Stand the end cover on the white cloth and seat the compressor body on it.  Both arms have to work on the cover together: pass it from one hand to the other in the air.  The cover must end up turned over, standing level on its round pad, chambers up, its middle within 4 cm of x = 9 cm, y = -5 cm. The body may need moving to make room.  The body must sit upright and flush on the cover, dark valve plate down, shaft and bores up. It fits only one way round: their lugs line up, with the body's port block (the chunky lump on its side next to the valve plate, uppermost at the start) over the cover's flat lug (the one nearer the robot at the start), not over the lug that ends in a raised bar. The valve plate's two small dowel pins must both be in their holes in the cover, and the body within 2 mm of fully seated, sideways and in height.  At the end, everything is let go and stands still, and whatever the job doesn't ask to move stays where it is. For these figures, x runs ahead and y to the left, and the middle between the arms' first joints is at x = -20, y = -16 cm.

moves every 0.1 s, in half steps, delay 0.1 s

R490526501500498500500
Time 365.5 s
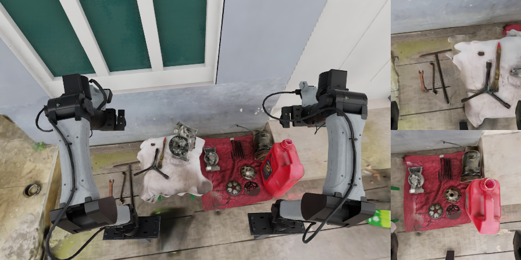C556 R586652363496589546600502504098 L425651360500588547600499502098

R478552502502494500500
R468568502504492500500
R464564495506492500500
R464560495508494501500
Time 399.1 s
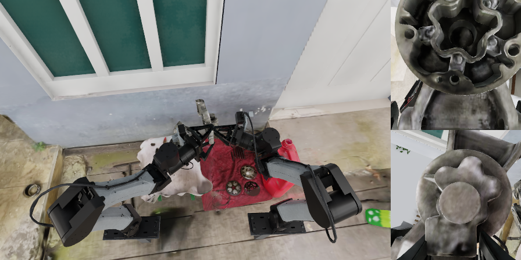C556 R515662361406488533501593537040 L515662355578496563491401505098

R502494502
R500494502
R500494502
R500494502
R500494502
R500494502
R500494502
R500494502
R500494502
R500494502
R500494502
R500494502
R500494502
R500496502
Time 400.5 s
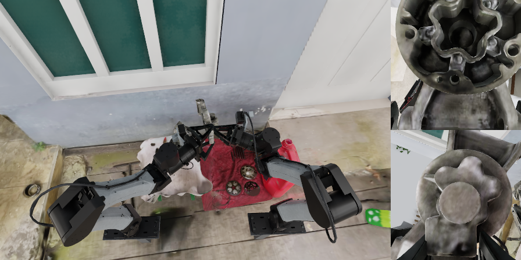C556 R516662361406488533501593538040 L515661356577496563491401505098

hold
hold
hold
L500500500500500500460
L500500500500500500460
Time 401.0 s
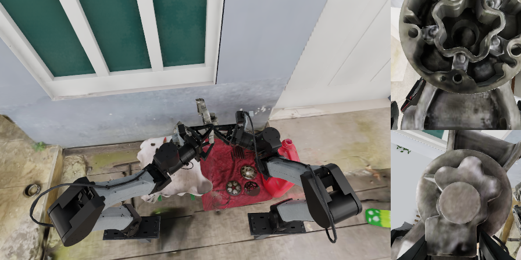C556 R515661362406488533501593538040 L515661356577495563490401504091

L500510500498500504460
L500510498498502504460
L500508498498502504460
L500508498
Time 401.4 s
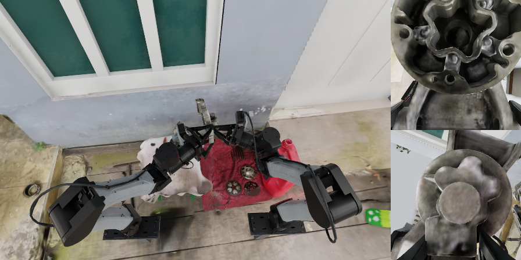C556 R515662362406488533501593538040 L515660356577494563490401504083

L500508498
L500508498
L500508498
L500508500
L500508500
L500508500
L500508498
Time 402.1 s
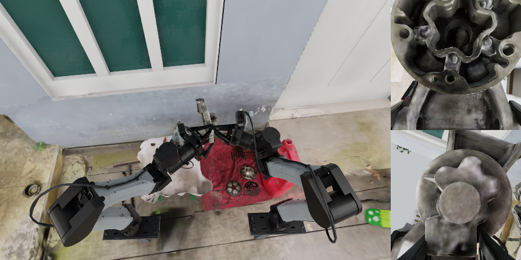C556 R516661362406488533501593538040 L515660356577495563490401504084

L500508500
L498508500
L498508500
L500508498
L500510498
L500510498
L498510500
L498510500
L498510500
L500510498
L500510498
L500508498
L500508498
L500508498
L500510498
L500508498
L500510498
R498518498494500498490 L498484498506500498490
R498534498486498497490 L498458496513500493490
R498534498486498497521 L498460496513500493490
R498534498486498497521 L496462496511500493490
R498534498486498495519 L496464498511500493490
R498542498482498495500 L496456496513500491490
R496542496480496495500 L496456496513500491490
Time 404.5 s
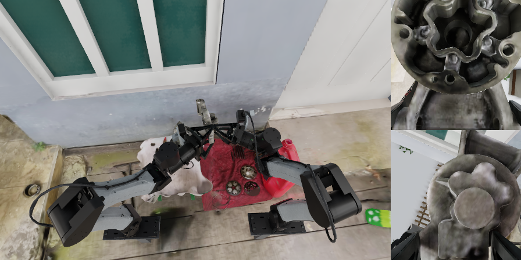C556 R516660362407486533500591541061 L515661356577496563491400505084

R496542496480496495500 L496456496513500491490
R496542496480496495508 L480452503513500491490
R496542496480496495508 L463450509513500491490
R496542496480496495511 L441446518513500491490
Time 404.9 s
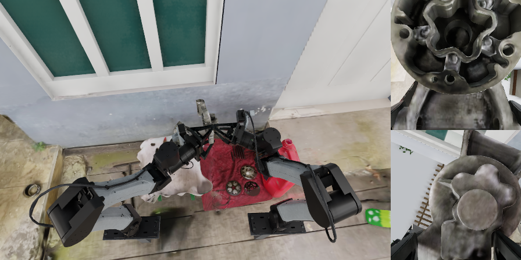C556 R516660362407486533501591541066 L515662356578498563492400506084

R496542496480496495507 L424442525513496491490
R496540494482496495511 L424452531508490495490
R498536494484496495508 L434464531502488498490
R498536494484496495512 L445480538496484504490
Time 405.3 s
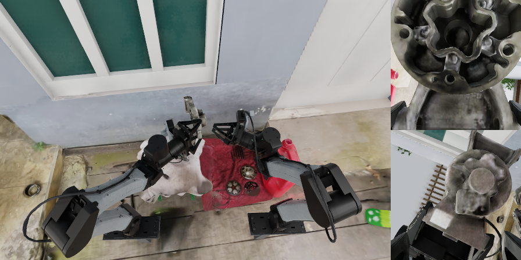C556 R516661362407487534501592539081 L504664363574504568495401512084

R498534494486496497508 L451480547496478506490
R499530492488496497500 L467448538508482499490
R498532494486496497508 L466438548510478499490
R498534494486496497508 L453458563502472506490
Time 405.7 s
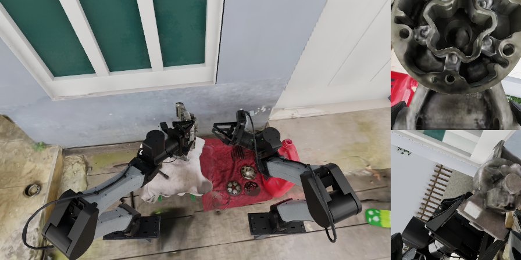C556 R516661362407487534501592539092 L497672367568520570501404527084

R498534494486496497500 L456460559504472504490
R487536491483500487500 L445480562499466508490
R477540490480504476500 L439496562491464513490
R463522485488510467500 L425512565483460519490
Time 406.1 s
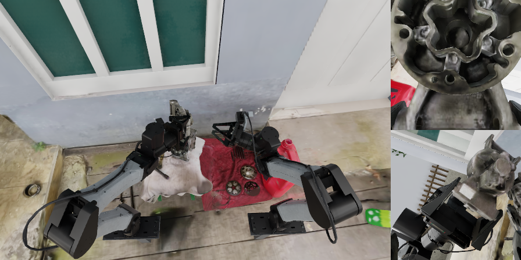C556 R515665362407494535506595531097 L492672373560529575503406533084

R457494487503514464500 L417526562480458521490
R455490491507518460500 L416536552478460520490
R456498497507520456500 L417538544476462522490
R460504501505522454500 L421522536478466520490
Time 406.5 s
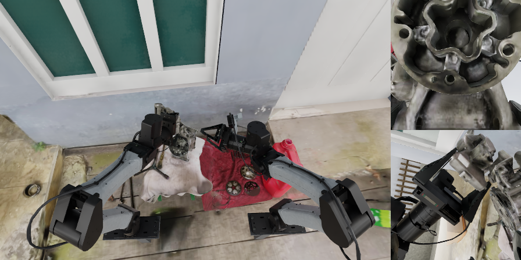C556 R507668359409518538528594522097 L480679380540548578506414550084

R462506503503524454500 L413534532476464524490
R462508505501526454500 L405524531480462525490
R459516507497526454500 L413500532486466523490
R461528509493528451500 L415472534492468522490
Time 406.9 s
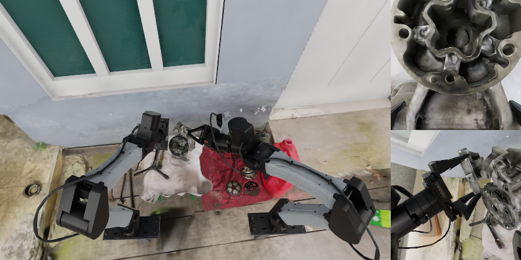C556 R498666356420539545552583519097 L467693378520573566508432573084

R461532509492528449500 L411456540496466522490
R461528507493528451500 L407458531496466524490
R461526507493528453500 L404468523492466525490
R462526503491530453500 L403472513490468527490
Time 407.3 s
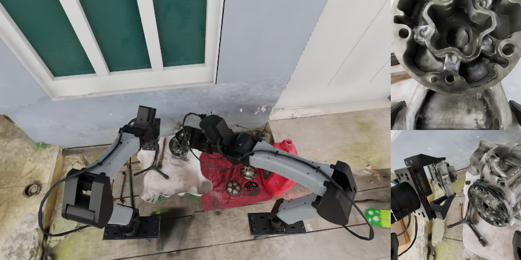C556 R491669355439561550575566512097 L455696377504585553504447585084

R460526503489530455500 L401472511488468529490
R458524501491530457500 L401466505488470531490
R458524501491532457500 L400464501488470533490
R458528499493532457500 L400462495486472533490
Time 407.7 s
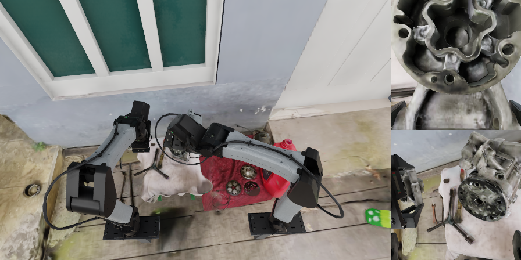C556 R484670354464577552591542501097 L443698371488593534498466594084

R456530501493530459500 L398462491483472535490
R471548512493530461500 L399460485481474535490
R484562521495530464500 L403458481483476535490
R497558518496524474500 L422460494494482532490
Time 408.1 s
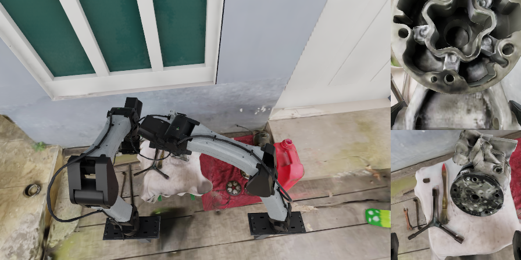C556 R478672354491585551598518489097 L431697364476596512489485598084

R501556516497520480500 L430462497494484530490
R509548513497516482500 L434464495494486528490
R513548513495514482500 L432466493492486527490
R511552511495512482500 L436468495496488528490
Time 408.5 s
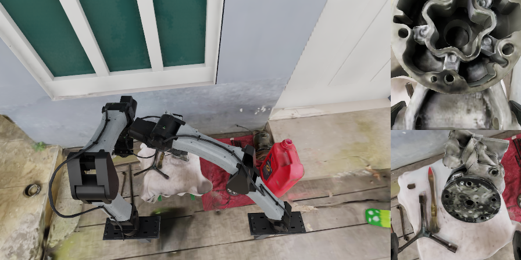C556 R477677357502586551598508482097 L424695359470595500484495599084

R511548509495512486500 L446470504500492526490
R512540507497510488500 L449470506502492526490
R514532505497510490500 L452472505500492524490
R514530505497510492500 L450472504500492524490
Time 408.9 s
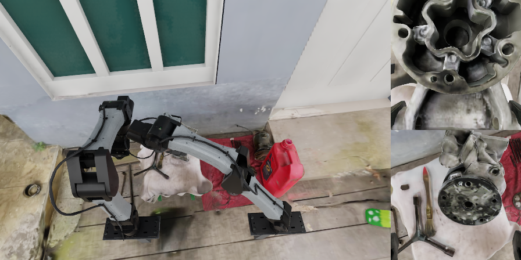C556 R477679357506586551598504481097 L421694357467594493481500598084

R514532505497508492500 L450472502500492524490
R514534503495508490500 L452472503500494524490
R514534503495508490500 L452472503500494524490
R516534503495508490500 L455474507502494524490
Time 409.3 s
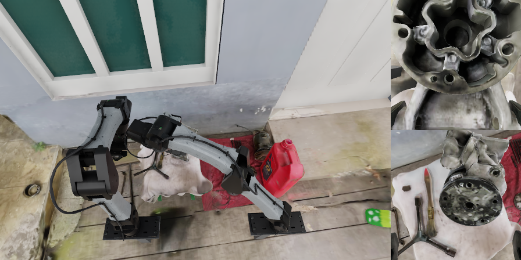C556 R477679357506586551598505481097 L418693355465593488479505598084

R514534503495508490500 L459476511504496524490
R514534503495508490500 L463476513506496523490
R512534503495508490500 L465476513507498521490
R512534503495508492500 L465476513507498521490
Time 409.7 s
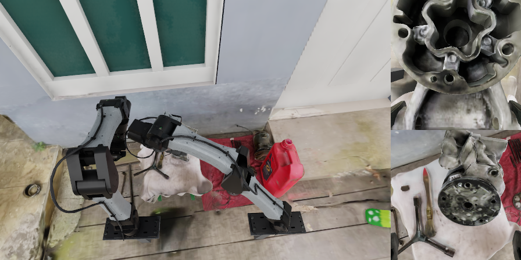C556 R477679357506586551598504481097 L417693354464592487478506597084

R512534503495508492500 L465476512507498521490
R512534503495508490500 L465476512507496521490
R514534503495508490500 L465476512507496521490
R512534503495508492500 L465476513507498521490
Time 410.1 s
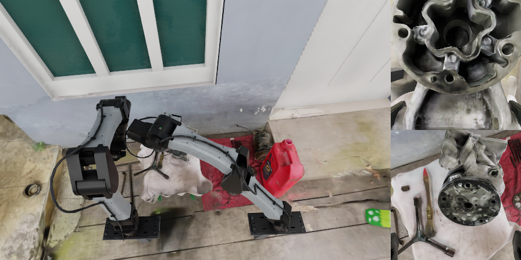C556 R477679357506586551598504481097 L417693354464592487478506597084

R512536503495508492500 L465476513507498521490
R514536503495508490500 L465476513507498521490
R514536503495508490500 L465476512507496521490
R514536501495508490500 L465476512507496521490
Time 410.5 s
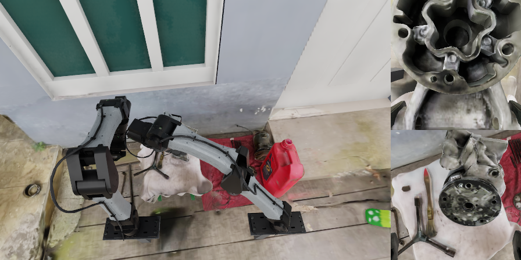C556 R477679358506586551598505481097 L417693354464592487478506597084

R514536501495508490500 L465476513507498521490
R514536503495508490500 L465476513507498521490
R514536501495508490500 L465476512507498521490
R514536501495508490500 L465476512507498521490
R514536501495508490500 L465476512507496521490
R514536501495508490500 L465476512507496521490
R514536503495508490500 L465476512507498521490
R514536501495506490500 L465476513507498521490
R512530501497504492500 L465476512507498521490
R508522501496504494500 L465476512507496521490
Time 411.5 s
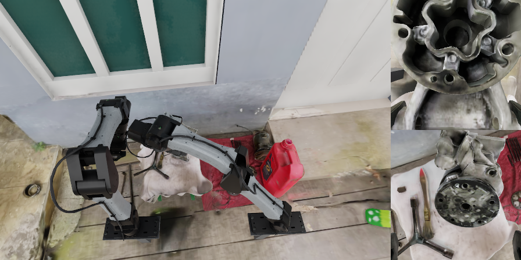C556 R478681358509586550598502479097 L417693354464592487478506597084

R506510500 L465476512507498521490
R504506500 L465476513507498521490
R504506500 L465476512507498521490
R507516509498504496500 L465476512507496521490
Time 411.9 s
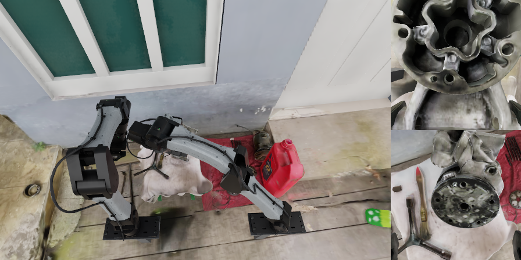C556 R478683358510586549598501478097 L417693354464592487478506597084

R513528513495506492500 L465476512507498521490
R515538517495508492500 L465476513507498521490
R513542519495508492500 L465476512507498521490
R513538513493508491500 L465476512507498521490
R509538509493506491500 L465476512507498521490
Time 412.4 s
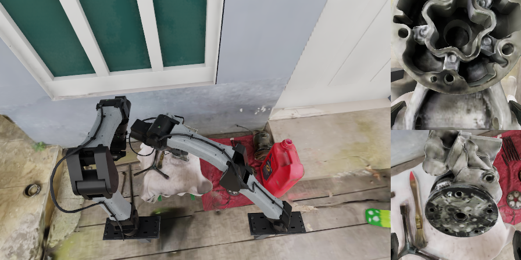C556 R480685361513587548597499475097 L417693354464592487478506597084

R506534504494506494500 L465476512507496521490
R504524504494504496500 L465476512507496521490
R506520504494504498500 L469478512507498521490
R506524506494506496500 L471482510505498518490
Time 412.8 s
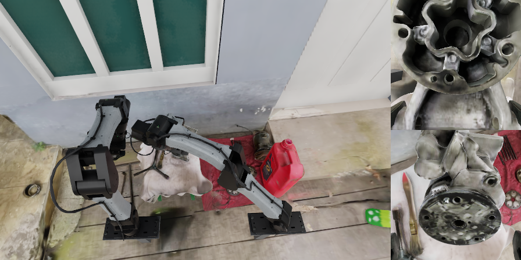C556 R480689362516587547596496474097 L416692355463592487478505597084

R508524507494506496500 L473484508505498516490
R504522502494504498500 L473484508505498516490
R500514500 L473484508505498516490
R502512496 L475484508505498516490
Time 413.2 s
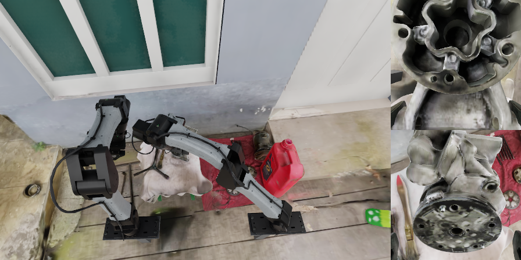C556 R481691364519587546596494472097 L416692355463592487478504597084

R500512496 L475484508505498516490
R500512496 L475484508505498516490
R502512496 L475484508505498516490
R502512496 L475484508505498516490
R502512494 L477484508503500514490
R502512496 L479486509503500512490
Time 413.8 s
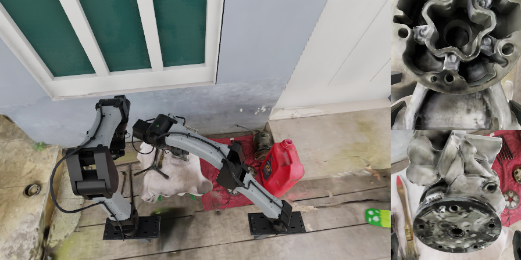C556 R481691364519587546596494472097 L416692355461591487477504597084

R502512496 L479486509503500512490
R502512494 L479488507503500512490
R502512494 L479488507503500512490
R502512496 L479488507503500512490
R502512496 L479488507503500512490
R502512494 L479488507503500512490
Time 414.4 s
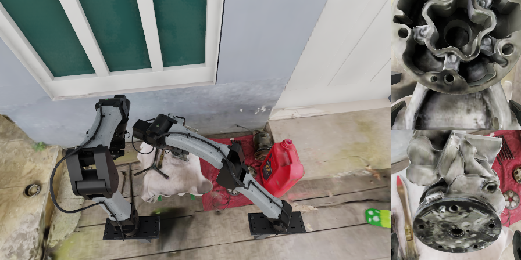C556 R481691364519587546596494472097 L415692355461591488477503597084

R502512494 L483488507503500510490
R502512496 L488492505501500508490
R502512496 L494494504
R502512496 L496498504
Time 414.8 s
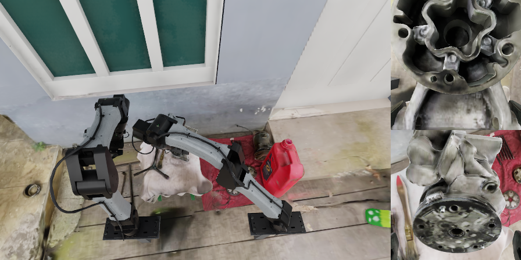C556 R481691364519587546596494472097 L413690355457590488477502597084

R502512496 L498498504
R502512496
R502512494
R502512496
R502510496
R502510496
R500510496
R500510496
R500516498
R502522500496502498500
R504524500494502496500
